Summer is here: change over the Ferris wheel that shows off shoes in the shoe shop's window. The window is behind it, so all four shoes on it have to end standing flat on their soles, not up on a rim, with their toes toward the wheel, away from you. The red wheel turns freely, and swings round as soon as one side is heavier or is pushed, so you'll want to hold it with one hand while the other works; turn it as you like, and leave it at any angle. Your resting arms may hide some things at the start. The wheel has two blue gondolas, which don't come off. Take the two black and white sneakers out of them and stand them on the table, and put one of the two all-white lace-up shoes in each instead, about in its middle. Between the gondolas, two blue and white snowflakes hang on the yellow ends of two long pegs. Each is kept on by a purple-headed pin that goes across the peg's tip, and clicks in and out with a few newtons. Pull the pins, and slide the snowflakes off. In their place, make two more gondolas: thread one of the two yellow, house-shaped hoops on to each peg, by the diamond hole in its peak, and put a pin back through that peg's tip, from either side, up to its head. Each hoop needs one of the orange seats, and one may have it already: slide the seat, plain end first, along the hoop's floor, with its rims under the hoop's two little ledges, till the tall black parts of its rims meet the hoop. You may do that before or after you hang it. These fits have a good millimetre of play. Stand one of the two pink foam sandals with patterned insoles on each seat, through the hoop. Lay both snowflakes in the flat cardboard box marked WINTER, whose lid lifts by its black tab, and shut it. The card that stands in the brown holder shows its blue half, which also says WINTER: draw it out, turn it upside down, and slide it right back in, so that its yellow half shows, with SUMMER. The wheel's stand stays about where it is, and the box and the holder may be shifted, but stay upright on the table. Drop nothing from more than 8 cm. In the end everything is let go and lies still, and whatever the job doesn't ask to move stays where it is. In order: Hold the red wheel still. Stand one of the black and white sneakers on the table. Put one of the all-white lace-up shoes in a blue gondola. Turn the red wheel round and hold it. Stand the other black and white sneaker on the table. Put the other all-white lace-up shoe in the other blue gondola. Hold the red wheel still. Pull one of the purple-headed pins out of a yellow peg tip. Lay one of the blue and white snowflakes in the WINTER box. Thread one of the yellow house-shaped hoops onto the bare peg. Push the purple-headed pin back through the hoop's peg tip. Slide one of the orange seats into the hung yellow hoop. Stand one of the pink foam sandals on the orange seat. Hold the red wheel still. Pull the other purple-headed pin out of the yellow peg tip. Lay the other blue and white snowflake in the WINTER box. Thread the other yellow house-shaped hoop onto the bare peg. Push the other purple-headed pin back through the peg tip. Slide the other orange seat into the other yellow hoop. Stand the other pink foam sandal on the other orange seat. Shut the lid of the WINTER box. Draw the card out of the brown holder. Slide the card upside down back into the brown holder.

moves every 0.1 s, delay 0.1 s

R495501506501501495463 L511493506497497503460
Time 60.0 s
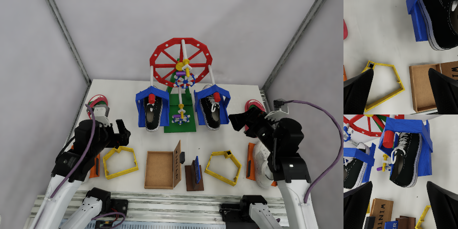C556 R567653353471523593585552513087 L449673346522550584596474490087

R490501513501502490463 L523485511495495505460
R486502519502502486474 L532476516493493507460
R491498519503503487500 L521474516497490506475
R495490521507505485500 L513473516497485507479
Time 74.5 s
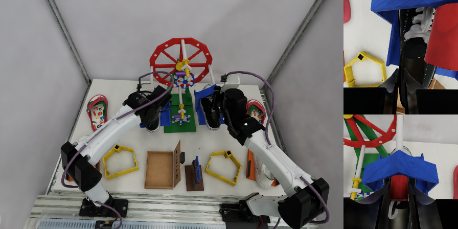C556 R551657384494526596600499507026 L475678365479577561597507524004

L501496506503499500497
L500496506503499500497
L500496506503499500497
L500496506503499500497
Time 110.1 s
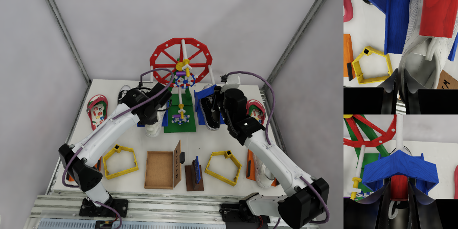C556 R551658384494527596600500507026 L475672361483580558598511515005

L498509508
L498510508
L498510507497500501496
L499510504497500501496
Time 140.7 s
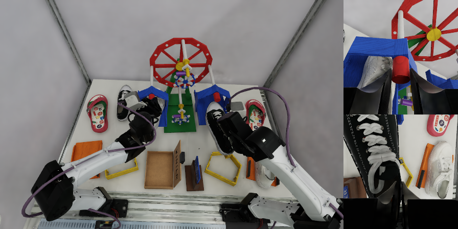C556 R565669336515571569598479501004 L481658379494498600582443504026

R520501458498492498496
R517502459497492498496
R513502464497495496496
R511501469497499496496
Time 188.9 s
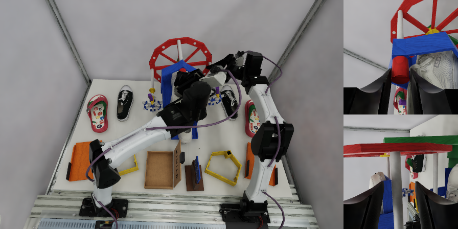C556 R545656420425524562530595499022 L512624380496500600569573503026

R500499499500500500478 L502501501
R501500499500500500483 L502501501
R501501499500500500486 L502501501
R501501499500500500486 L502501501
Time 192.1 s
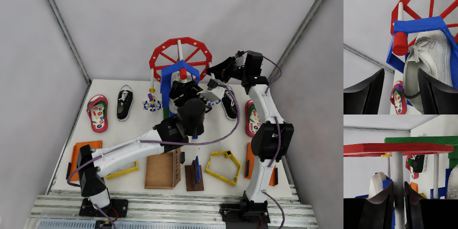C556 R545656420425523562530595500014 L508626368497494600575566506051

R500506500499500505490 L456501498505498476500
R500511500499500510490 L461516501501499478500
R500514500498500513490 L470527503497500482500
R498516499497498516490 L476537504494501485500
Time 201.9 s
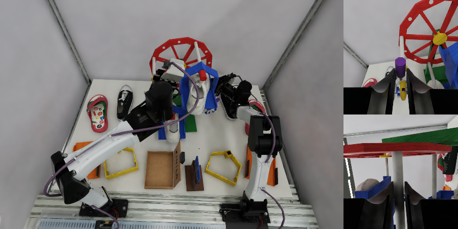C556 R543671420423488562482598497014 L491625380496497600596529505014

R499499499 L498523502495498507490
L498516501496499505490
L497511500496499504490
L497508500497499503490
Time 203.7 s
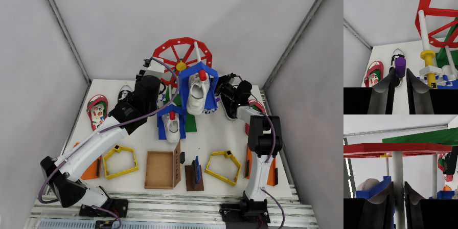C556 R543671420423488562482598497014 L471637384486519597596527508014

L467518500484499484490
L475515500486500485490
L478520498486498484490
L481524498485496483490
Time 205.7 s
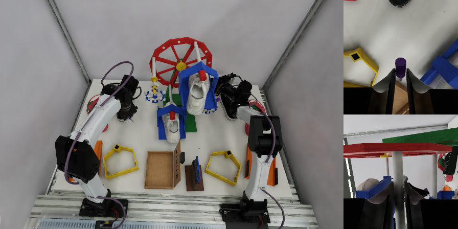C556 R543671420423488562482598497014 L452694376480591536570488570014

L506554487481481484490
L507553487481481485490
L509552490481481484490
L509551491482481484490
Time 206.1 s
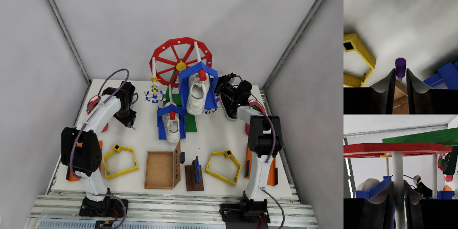C556 R543671420423488562482598497014 L451709372487598516554493584014

L509549492485484486490
L509544494488487489490
L509536496491490491490
L508525499494494494490
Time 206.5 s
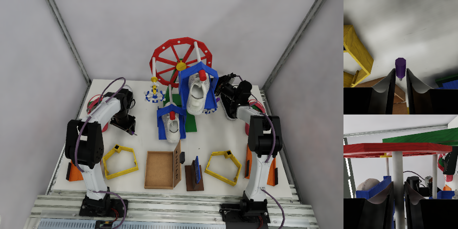C556 R543671420423488562482598497014 L452721370497600502541499591014

L506522499496496496490
L505520499497498497490
L504522498496499498490
L503522498496499499490
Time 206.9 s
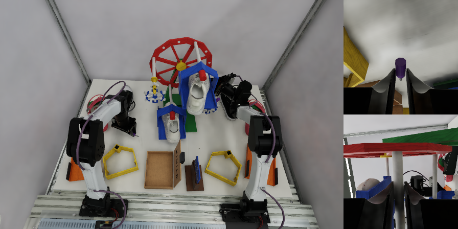C556 R543671420423488562482598497014 L453725370499600502539499592014

L502521498496499499490
L502520497496499499490
L502519496496499499490
L502519496496499499490
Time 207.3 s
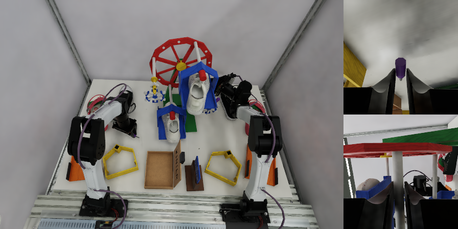C556 R543671420423488562482598497014 L453728371499600502538499592014

L502516496496499499490
L502513496496499499490
L502511496496499499490
L502510495496499499490
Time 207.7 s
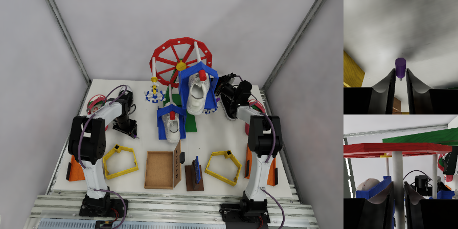C556 R543671420423488562482598497014 L453730371499600502538498592014

L502510495496500500490
L501510494496500500490
L501508495496500500490
L501505496497500500490
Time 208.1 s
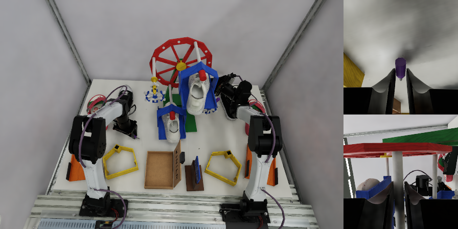C556 R543671420423488562482598497014 L453732370499600500538501593014

L501502498
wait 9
L500502501
L500505501
L500506501
L500508500
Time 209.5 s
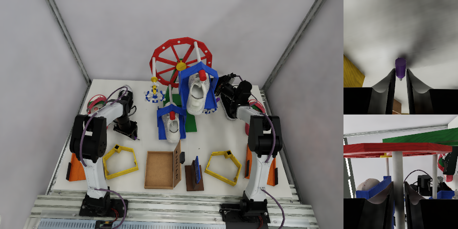C556 R543671420423488562482598497014 L453733370500600498538502593014

L500510499
L500511499
L500514499
L500517499
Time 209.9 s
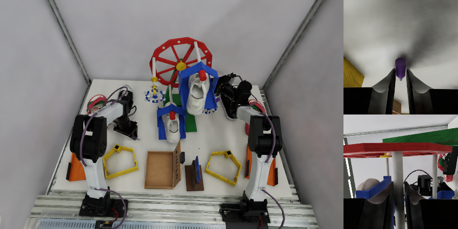C556 R543671420423488562482598497014 L453733370500600499538501593014

L500500500
hold
L500499500
hold
L500500502501500500540
L500500502501500500540
L500500502501500500537
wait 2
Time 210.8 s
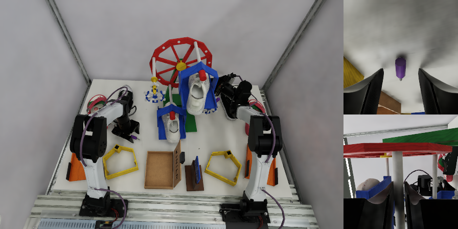C556 R543671420423488562482598497014 L453733370500600499538501593054

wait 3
L499493500
L499487500
L500473500
L501459501
L501452499504501501500
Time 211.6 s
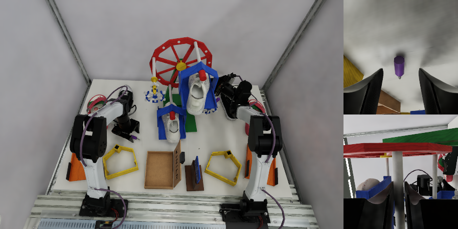C556 R543671420423488562482598497014 L454730371500600499538501593055

L501449495507502503500
L503452491513505505500
L505455491517507508500
L506462491521508510500
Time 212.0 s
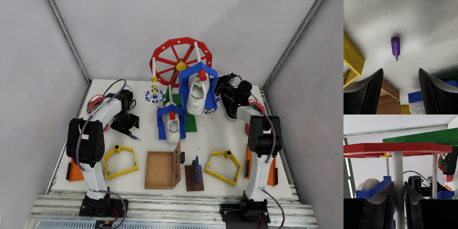C556 R543671420423488562482598497014 L455717371499600509541492591055

L504471491523508512500
L502475495525508512500
L502475501527508512500
L502472505529507512500
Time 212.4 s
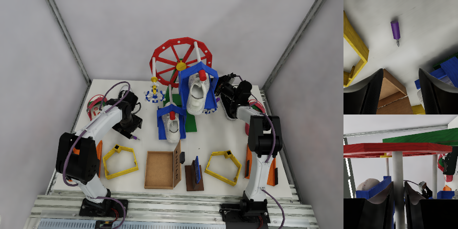C556 R543671420423488562482598497014 L459710366492596528550480584055

L502471506530508513500
L502470506530508513500
L501469507530508513500
L502467508530507513500
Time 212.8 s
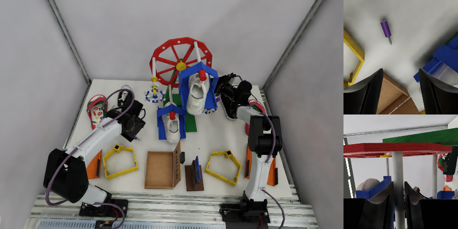C556 R543671420423488562482598497014 L461704364488585551560465572055

L502466508530507514500
L503463508530507515500
L503461508530506515500
L504458509530505516500
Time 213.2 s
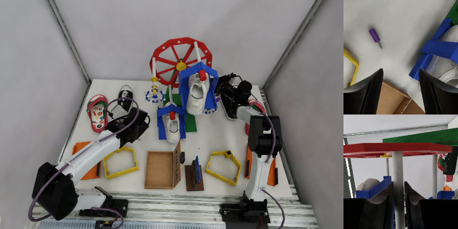C556 R543671420423488562482598497014 L465696364487569571571457555055

L504455509529504516500
L505453509529503518500
L504451508528502518500
L504449507528501519500
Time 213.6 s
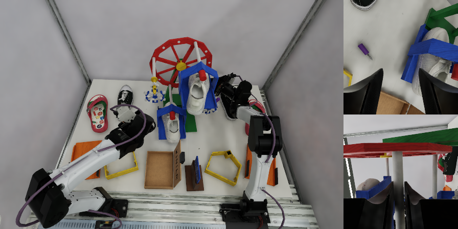C556 R543671420423488562482598497014 L470686365486549586582457538055

L504446507527500519500
L505444506527500519500
L505443505527499519500
L505443504527499519500
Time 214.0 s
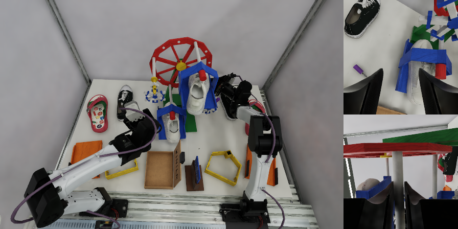C556 R543671420423488562482598497014 L475674366486525596591465523055

L505441503526499519500
L506440502526499518500
L508441501525499518500
L509444500525500519500
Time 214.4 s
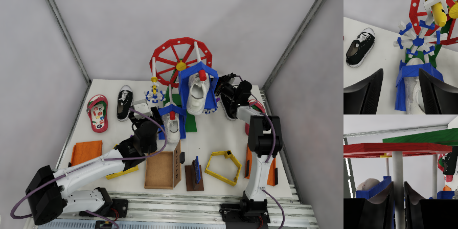C556 R543671420423488562482598497014 L480660368487500599597478513055

L510445499524500519500
L509443498525501518500
L511442496525503518500
L508453495520504513500
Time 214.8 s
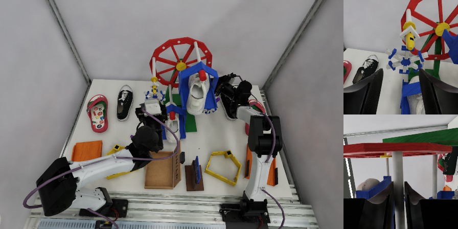C556 R543671420423488562482598497014 L484649369490479597599496510055

L505462494515503507500
L502471494511503502500
L503478495508503500500
L504482496506503500500
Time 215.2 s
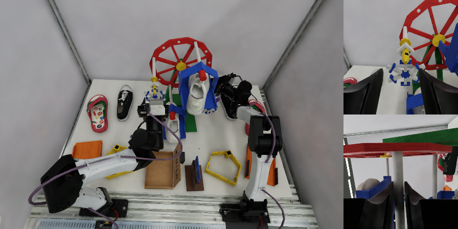C556 R543671420423488562482598497014 L484644369492471595600502509055

L504484497505503499500
L504486497505503499500
L502490498503502499500
L501495499
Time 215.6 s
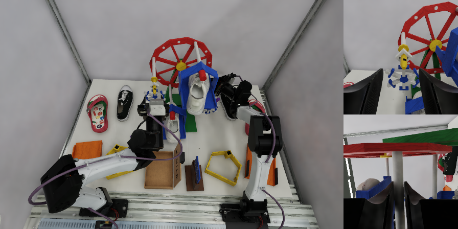C556 R543671420423488562482598497014 L485640368494467594600501507055

L500498500
hold
hold
hold
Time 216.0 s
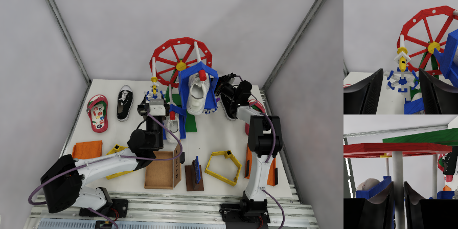C556 R543671420423488562482598497014 L485639368495466594600501506055

hold
L500508509
L500516519
L501519528
L501521532
L501514524
L501506519
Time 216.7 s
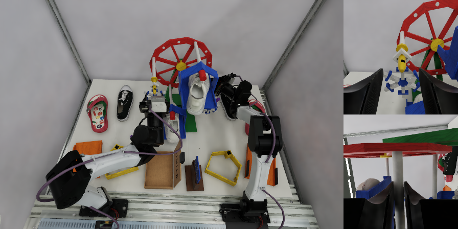C556 R543671420423488562482598497014 L485645375494467594600503507055

L500502517
L500503519
L500507516
L501509514
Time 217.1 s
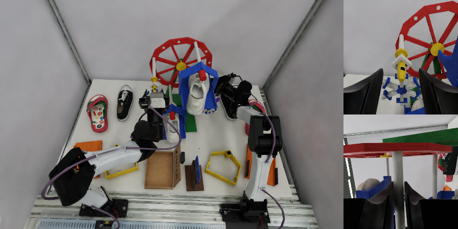C556 R543671420423488562482598497014 L485643379494465594600500506055

L500509513
L499507514
L499508515
L499509515
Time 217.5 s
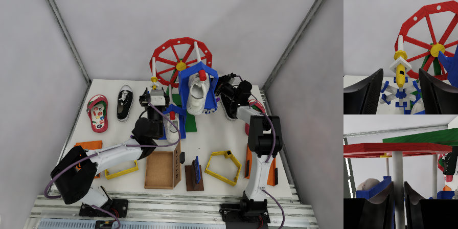C556 R543671420423488562482598497014 L485643382495465594600500506055

L500509513
L499509510
L499508508
L499508506
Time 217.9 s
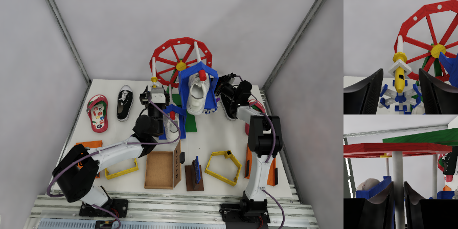C556 R543671420423488562482598497014 L485644383495465594600501505055

L499508506
L498508506
L498508506
L498507505
L499505503
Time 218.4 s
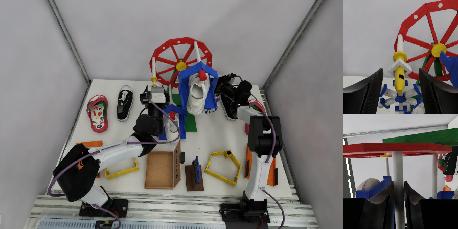C556 R543671420423488562482598497014 L485645385495466594600501506055

L500502501
hold
hold
hold
L499500500499500500460
